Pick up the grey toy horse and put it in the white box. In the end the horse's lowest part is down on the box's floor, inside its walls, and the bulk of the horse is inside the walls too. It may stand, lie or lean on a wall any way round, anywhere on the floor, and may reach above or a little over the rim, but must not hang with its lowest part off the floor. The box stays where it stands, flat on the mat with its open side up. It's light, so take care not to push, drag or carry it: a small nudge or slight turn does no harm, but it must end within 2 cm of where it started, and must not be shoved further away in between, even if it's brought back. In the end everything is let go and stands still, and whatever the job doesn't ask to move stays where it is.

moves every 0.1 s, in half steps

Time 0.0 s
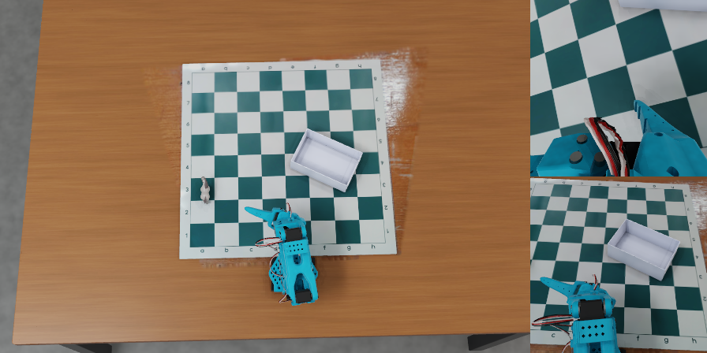C570 R507897370491585552594524477114

R492496502498494500500
R484492505498488500500
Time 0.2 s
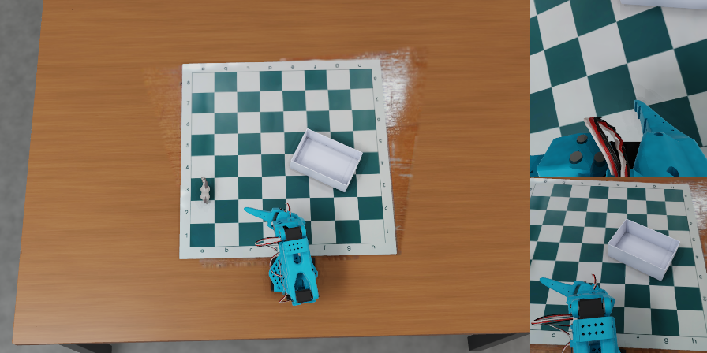C570 R506897370490586550595523479114

R463480510492478502490
R449474515486474501490
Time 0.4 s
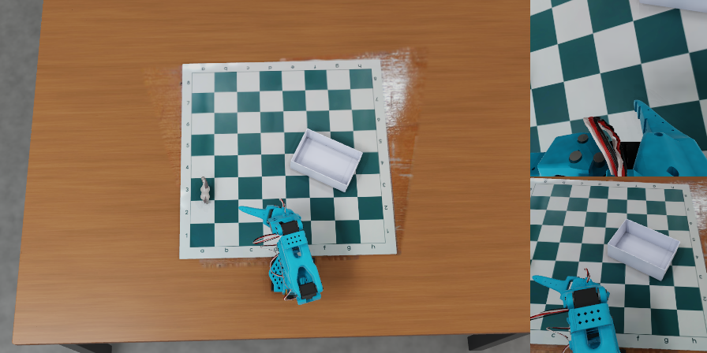C570 R502895371486588545596522486108

R437474518480474499480
R429476520478478497485
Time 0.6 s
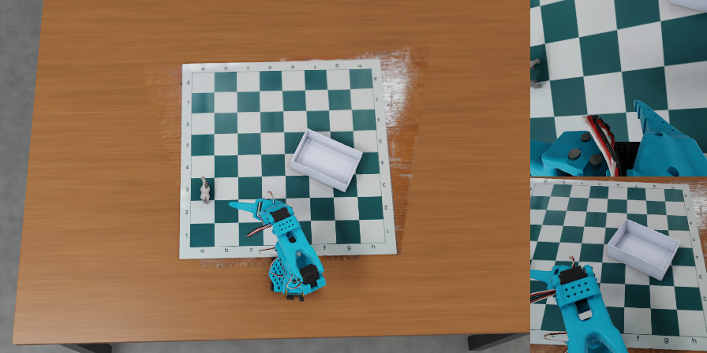C570 R495892373483592536598521493096

R421480523474484495474
R414484527473488490481
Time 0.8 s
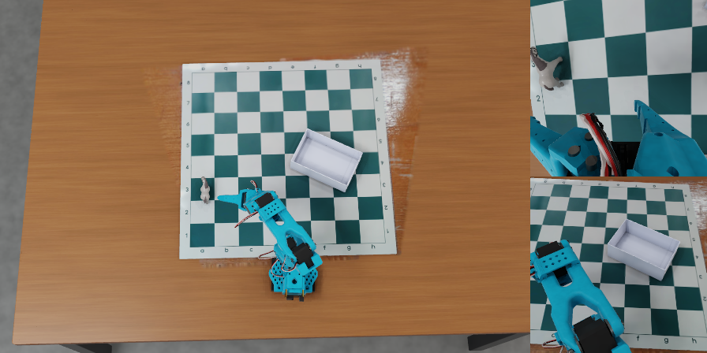C570 R486890376484595527598518496080

R418492525475494489475
R423498524479498487484
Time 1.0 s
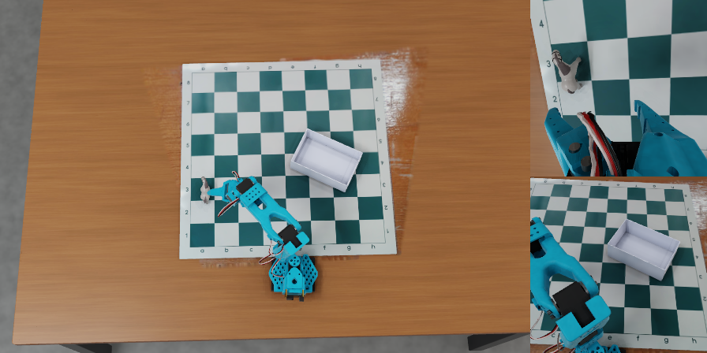C570 R478889378489598517599512496065

R443502517486498491487
R461502512494500496494
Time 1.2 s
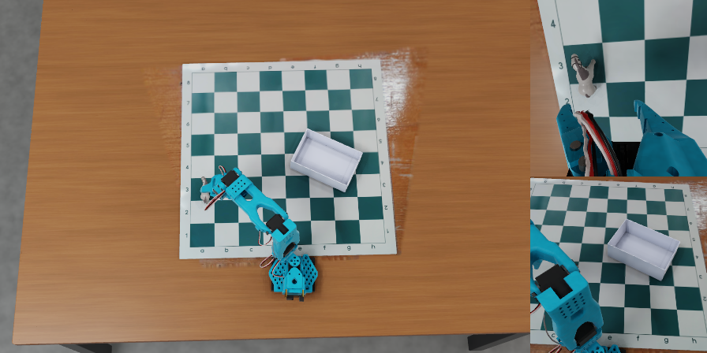C570 R473889380491599513599509495058

R482502505
R494504502
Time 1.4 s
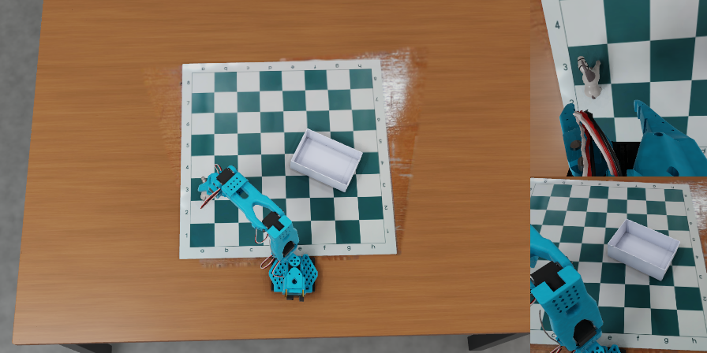C570 R472889380492599512599509495056

hold
hold
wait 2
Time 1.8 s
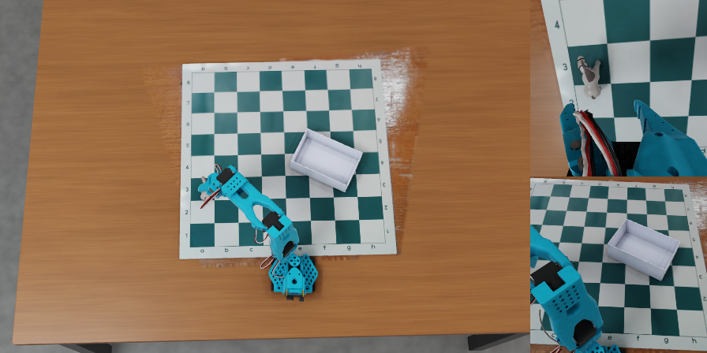C570 R472889380492599512600509495056

hold
hold
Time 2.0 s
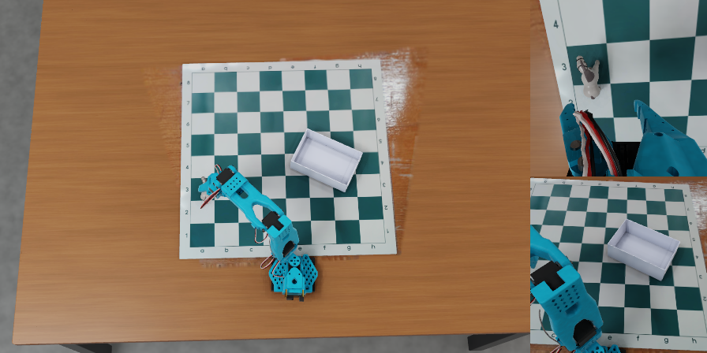C570 R472889380492599512600508495056

hold
hold
R488500503500498500500
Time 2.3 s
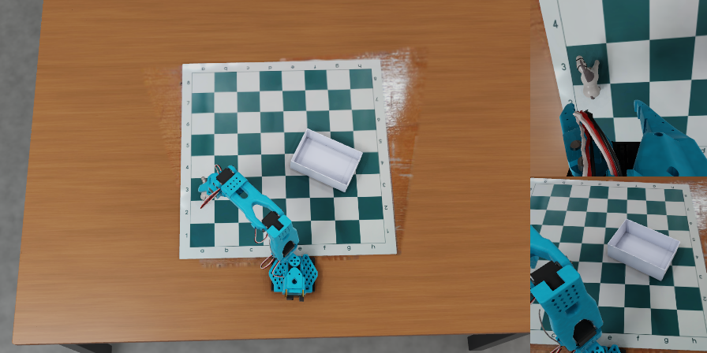C570 R471889380492599512600508495056

R478500505498498498500
R465506508494498494492
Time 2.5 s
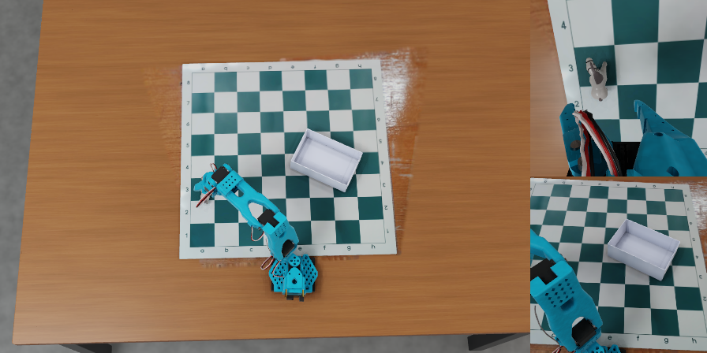C570 R468889381493599510600507496055

R457514514492500494492
R471526510496500496495
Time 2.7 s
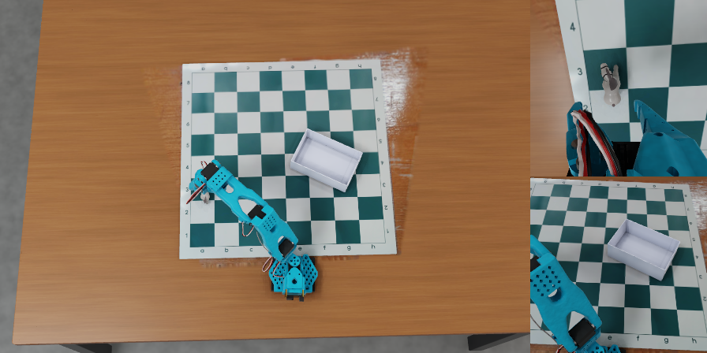C570 R464891382496600508600504496049

R486534507
R496534504
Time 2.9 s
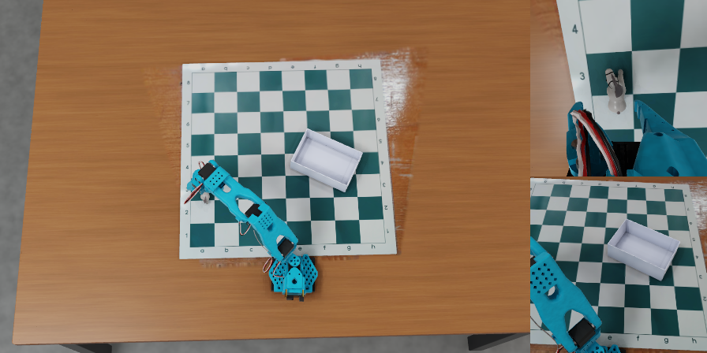C570 R463895383496600508600504496049

R500532500
R502528498
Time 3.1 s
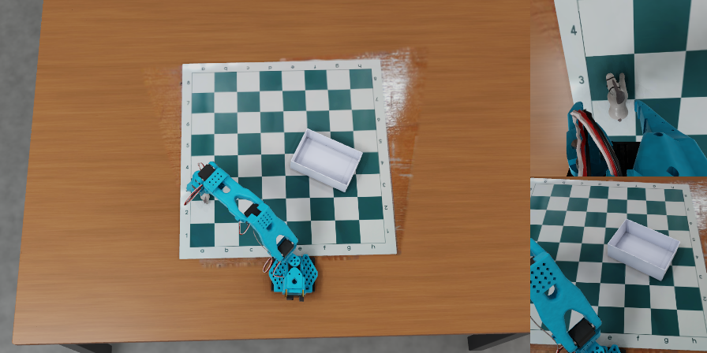C570 R463897384495600508600505496049

R502524498
R498514500500498500479
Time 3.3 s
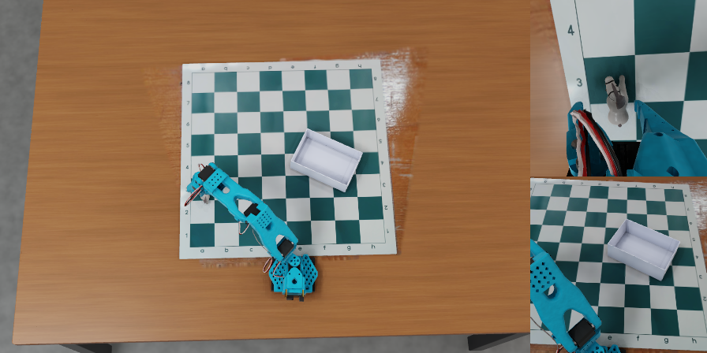C570 R462899384496600508600505496045

R496506498500496500479
R494502498500498498468
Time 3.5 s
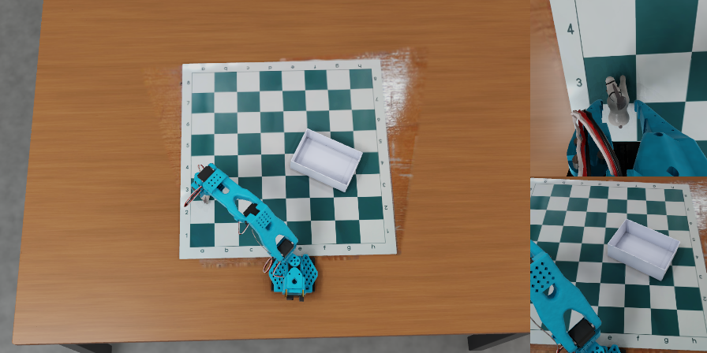C570 R462900383496600508600504497026

R494502500498498498479
R494500502500498500478
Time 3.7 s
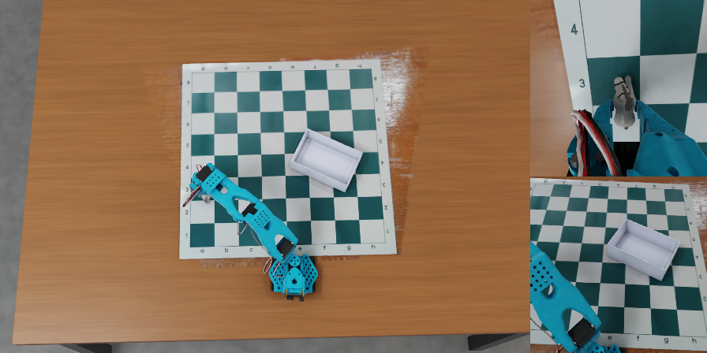C570 R461900384496600508600505497019

R494498500500498500481
R498480498500498500481
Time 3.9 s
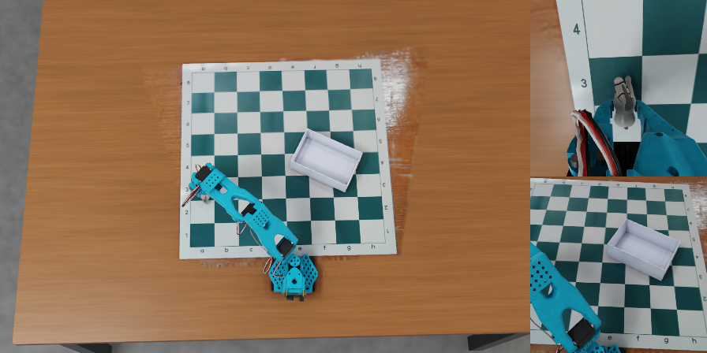C570 R461900383497600507600504498019

R502462500500500500481
R510442505502504502490
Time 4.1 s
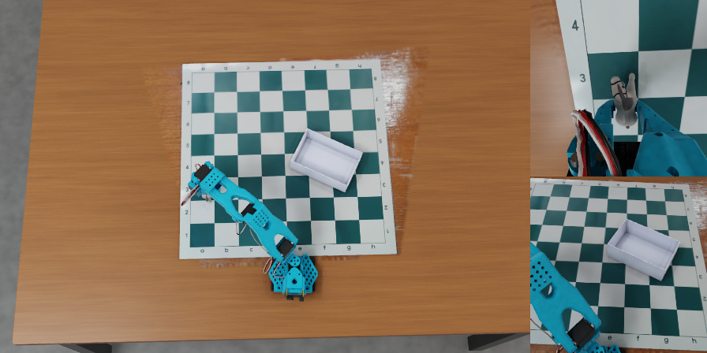C570 R462896383498600506600502498010

R518426509504508504483
R521446511502510504500
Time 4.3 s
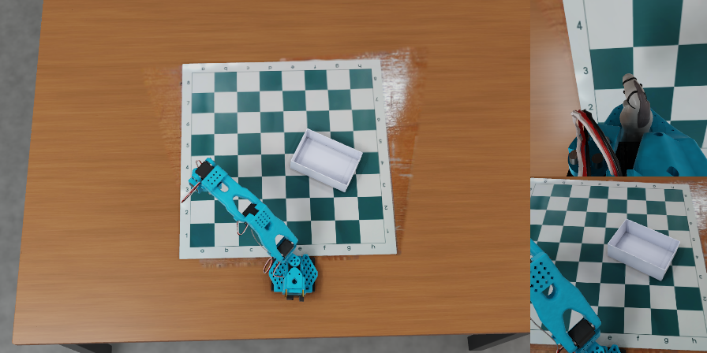C570 R463890383497600507600503496001

R521472513502510502500
R514486509500506502500
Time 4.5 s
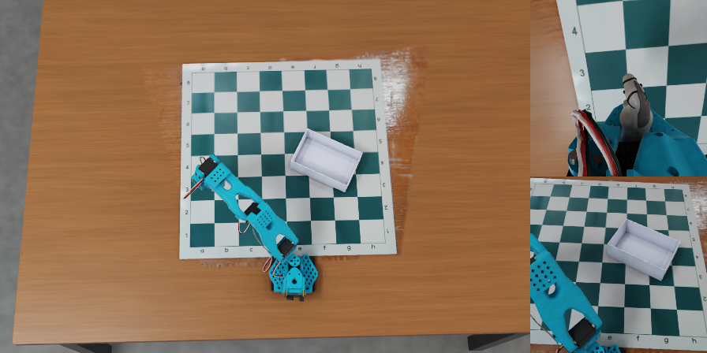C570 R465888383497600506600503494001

R508492506
R506494504
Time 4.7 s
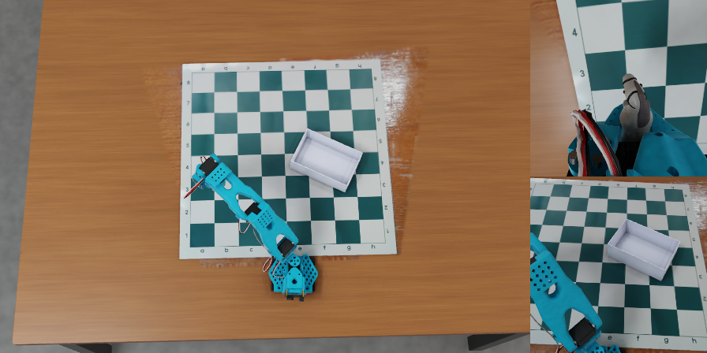C570 R465887384497600507600504493001

R504494504
R506498504
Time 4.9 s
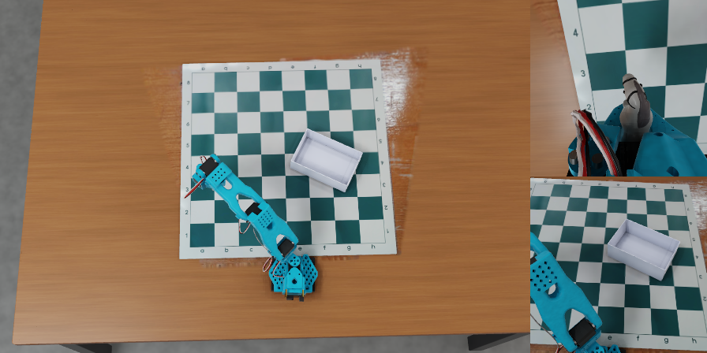C570 R465887384497600507600504493001

R506498504
R504498502
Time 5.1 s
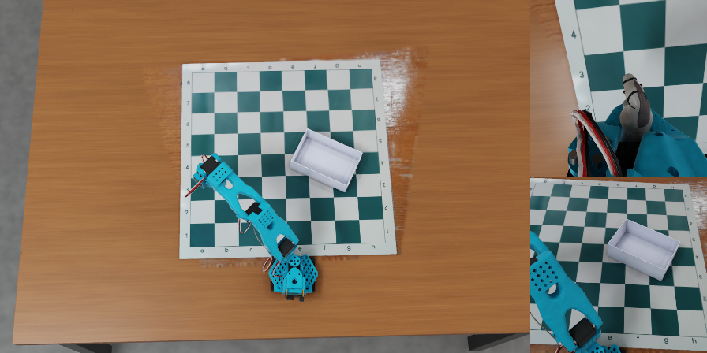C570 R465887384497600507600504492001

hold
hold
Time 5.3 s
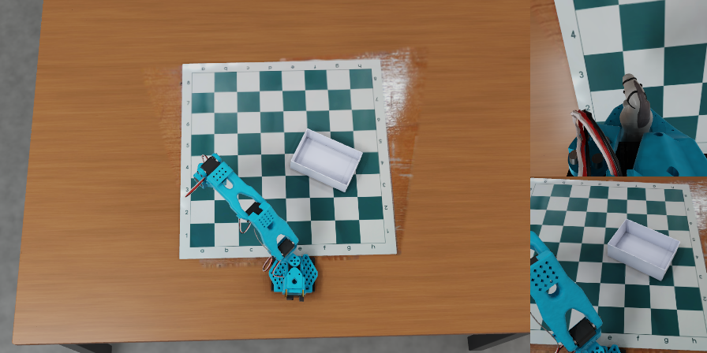C570 R465887384497600507600504492001

hold
hold
R510498509500506500514
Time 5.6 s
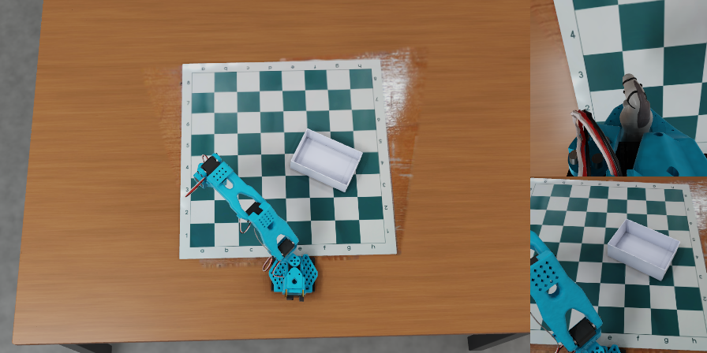C570 R466887384497600507600504491002

R519496517500512500508
R532496528500518500524
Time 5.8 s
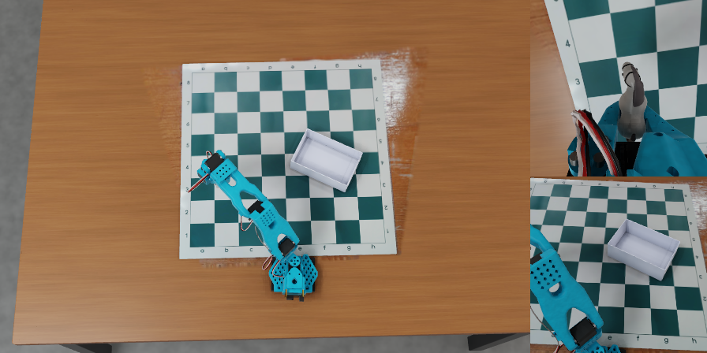C570 R468887387497600507599504486012

R538498532500520502519
R540498532500522502533
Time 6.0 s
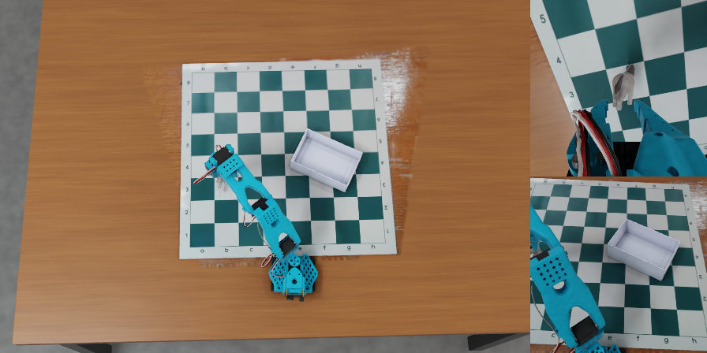C570 R473886390497600507597505477030

R538500530500522500523
R532500528500520502522
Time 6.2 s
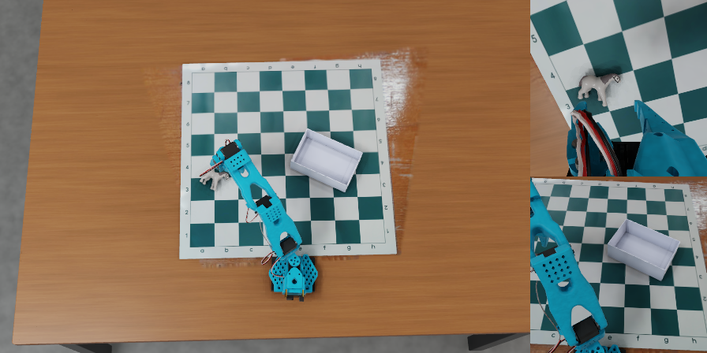C570 R477886394497600508595506470048

R527500524502516502511
R513504511500506500506
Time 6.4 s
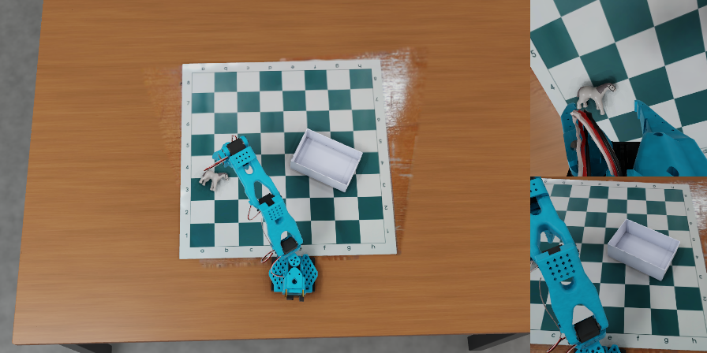C570 R479885396496600509594506466056

R504504504
hold
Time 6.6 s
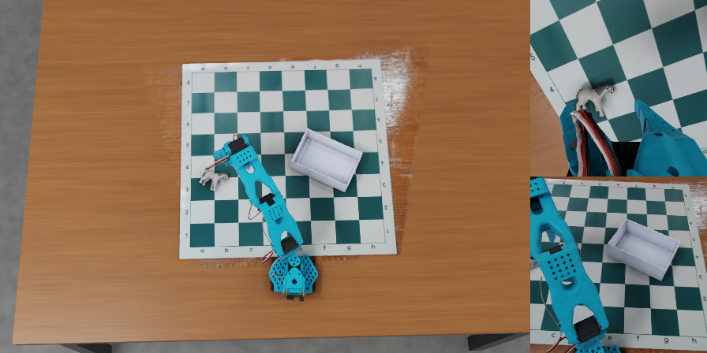C570 R480885396497600509593506465056

hold
R498504500
R498504500
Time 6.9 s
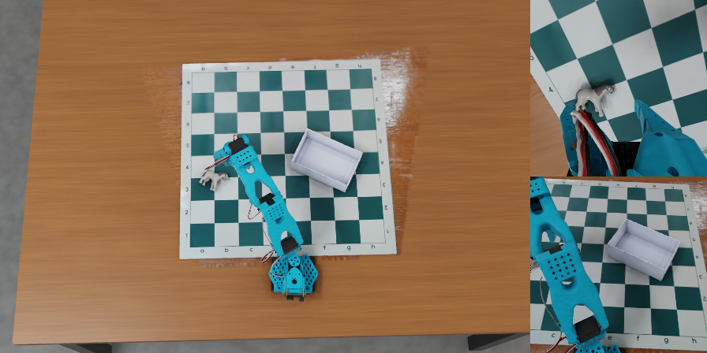C570 R480886396497600509593506465056

hold
hold
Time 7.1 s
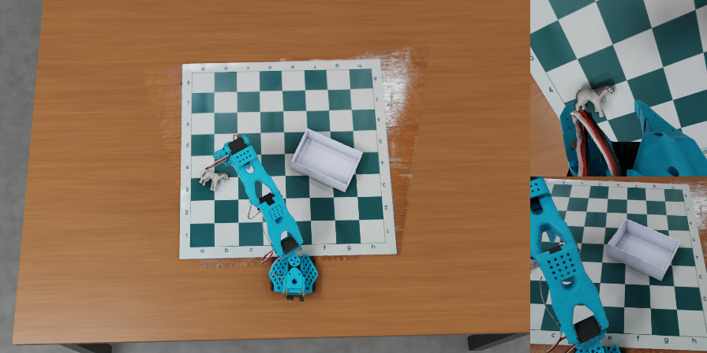C570 R480886396497600509593506465056

hold
R490504497502482498500
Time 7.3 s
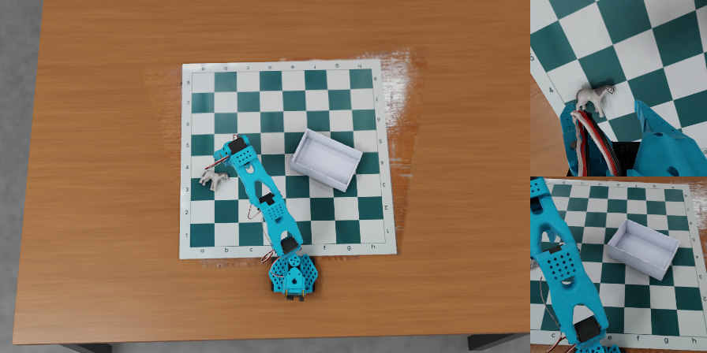C570 R480886396497600509594506467056

R480508495502464498500
R476512495504434496500
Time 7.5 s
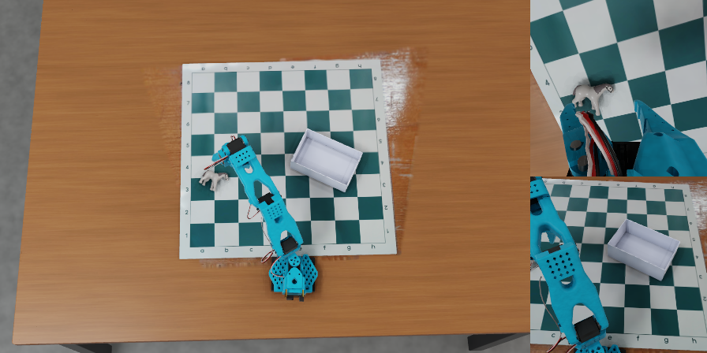C570 R478887396497600508598504483056

R470514494506410494500
R470516496508404492507
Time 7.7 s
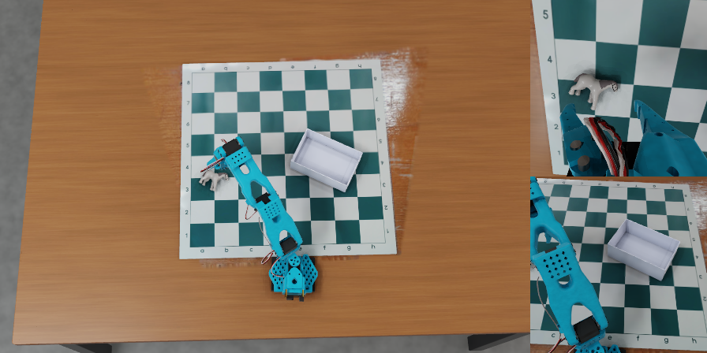C570 R475889395496599509598502518057

R472516496508402492507
R472516496510404493508
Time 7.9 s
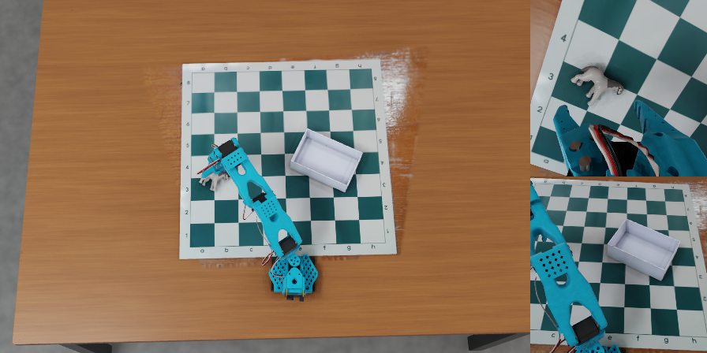C570 R473890395495599511589500545062

R472516496512404495505
R472530498510428495500
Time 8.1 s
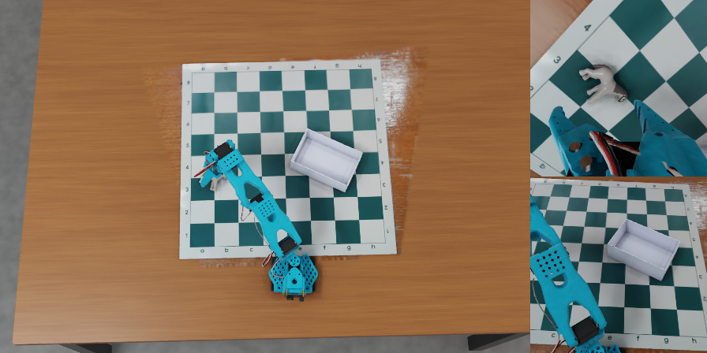C570 R470892395492599514563494577066

R474542499504452496500
R484544499500476496500
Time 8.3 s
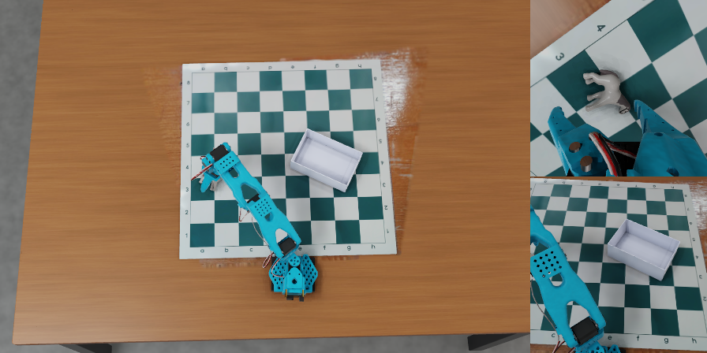C570 R469896395493599513553493584067

R490536501500494500500
R494530502
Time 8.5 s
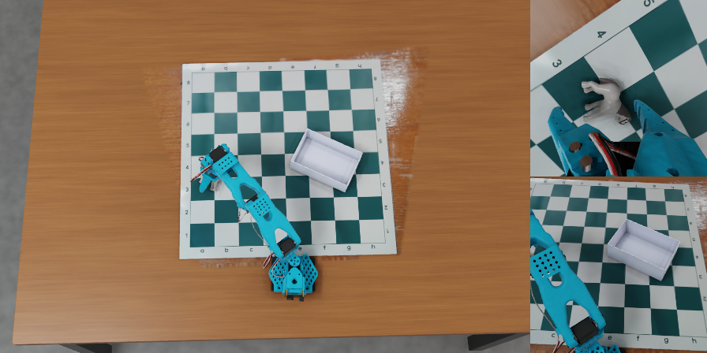C570 R467900396491599515551492586067

R498528498
R496516494496496498481
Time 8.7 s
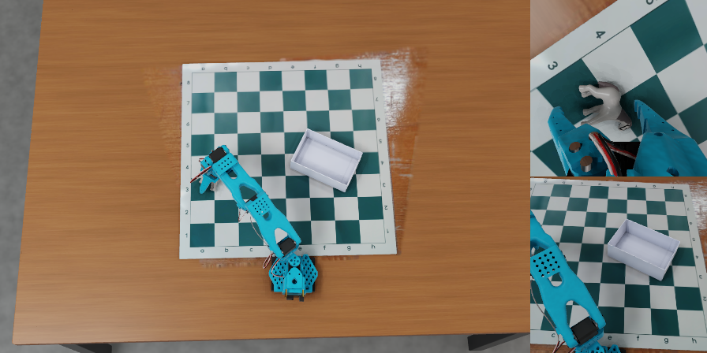C570 R467903397492599514551492586064

R495506490496496498481
R492502492500494500469
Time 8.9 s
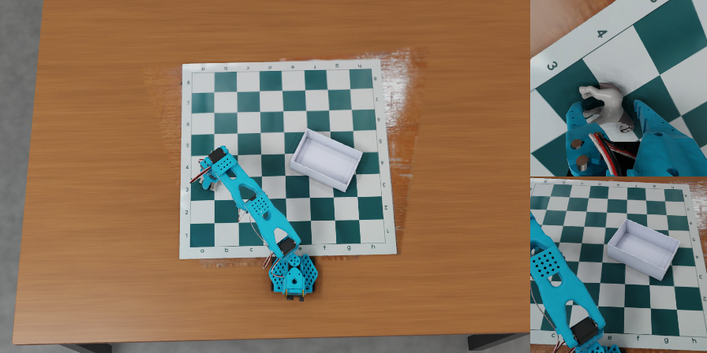C570 R467904396493599513550492586046

R494500494500494500479
R496500494500496500470
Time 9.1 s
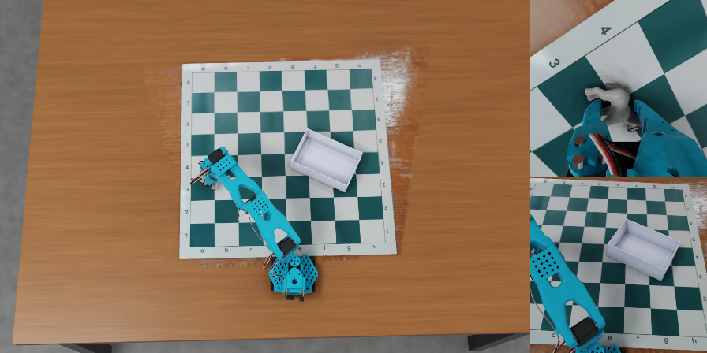C570 R467904395493599512550493586029

R492496494500496500479
R492496492500496500474
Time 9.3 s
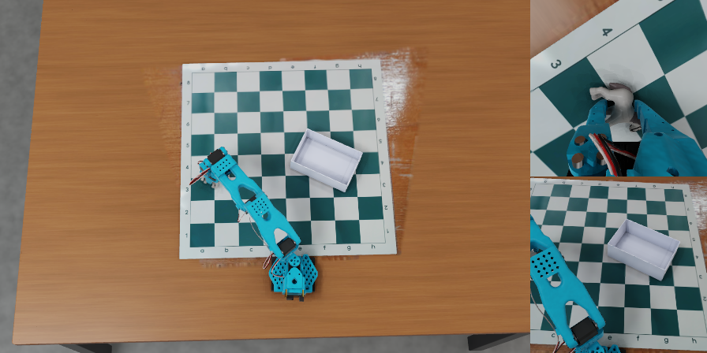C570 R466904395493599513549492587026

R492496494502496502474
R498482494500496500475
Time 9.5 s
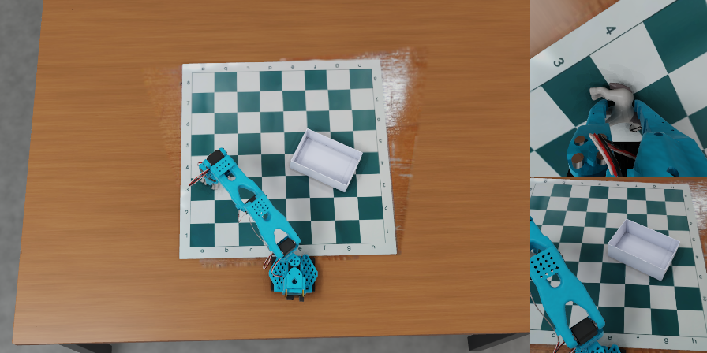C570 R467904394493599512549493587026

R498460496
R506438502504502504490
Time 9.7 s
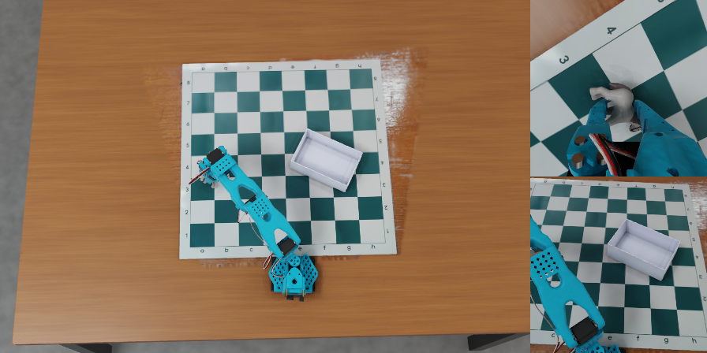C570 R467899394493599512549493587026

R516430505508506506490
R520448505506508504490
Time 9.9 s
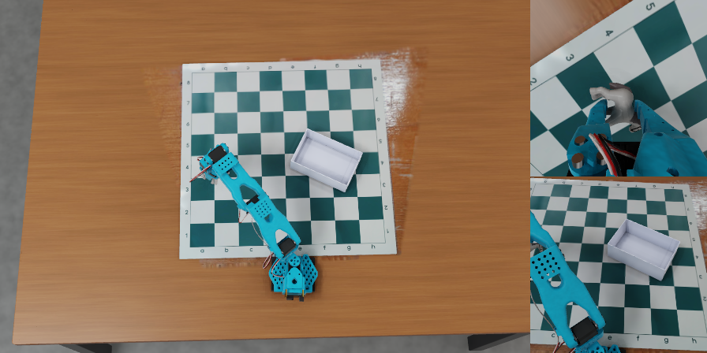C570 R468892395490598516550491586026

R524474505500508500490
R514492501
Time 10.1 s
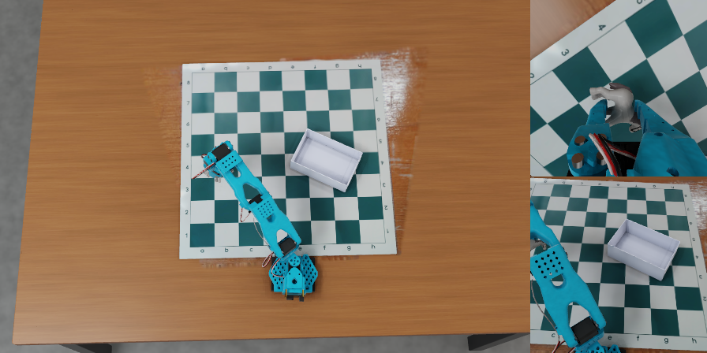C570 R470891395492599515552492585026

R504494500
R502494502
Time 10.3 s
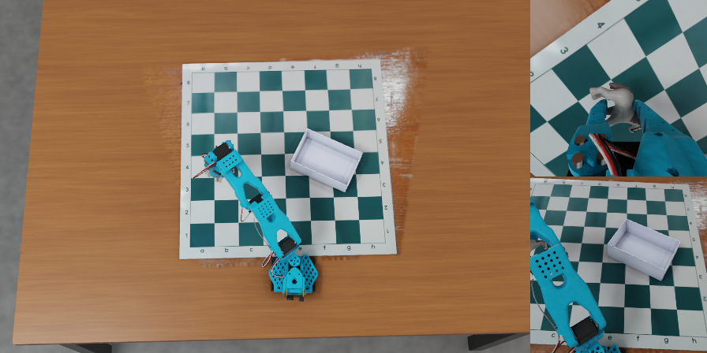C570 R470891395492599514553492585026

R502496500
hold
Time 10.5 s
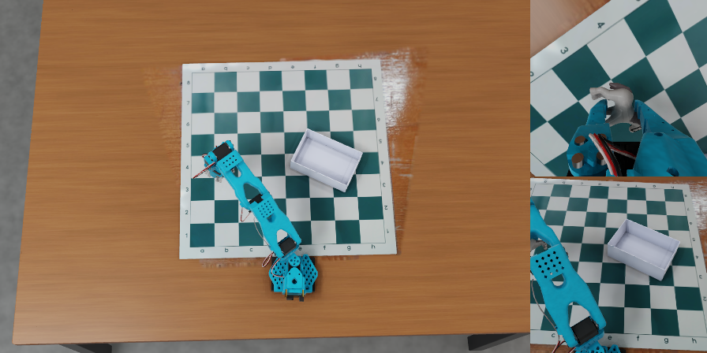C570 R470890395492599515553492585026

R500496502
hold
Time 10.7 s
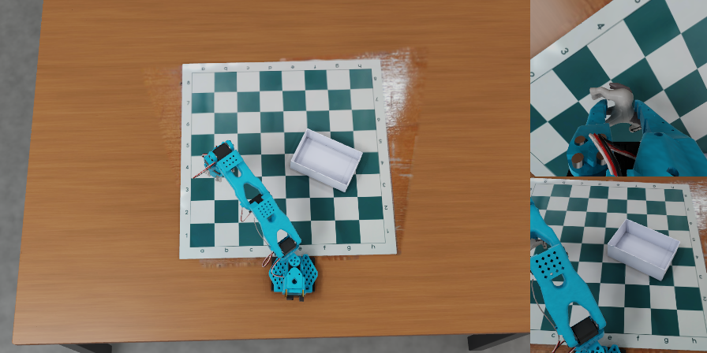C570 R470890395491599515553492585026

hold
hold
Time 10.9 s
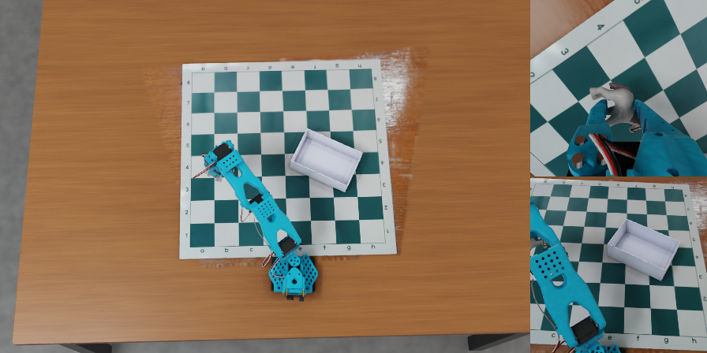C570 R470890395491598515553492585026

hold
R514498501498506500490
R526494503500510500490
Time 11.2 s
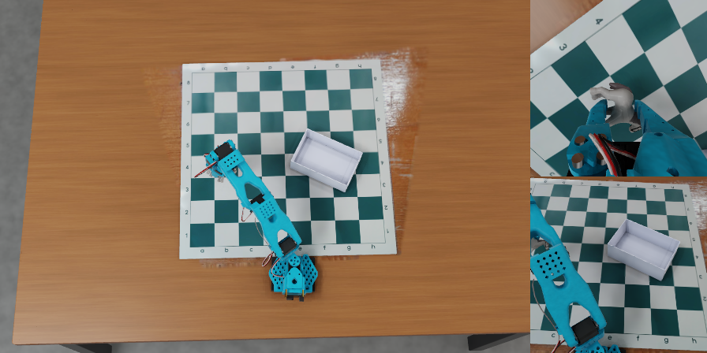C570 R472890395493599514555492583026

R567486512498530502490
R603480514496548502490
